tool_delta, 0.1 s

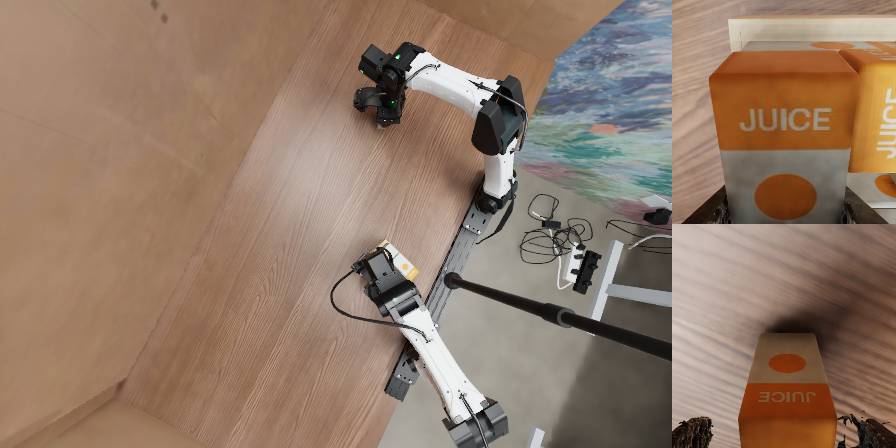R 152 884 396, 0 100 -1, 0 1 100, 60. L 128 848 -107, -1 100 2, 70 -1 72, 36. Camera 964, 0 100 7, 100 0 0

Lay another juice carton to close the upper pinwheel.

R500500500500500500501 L498500505501496502489
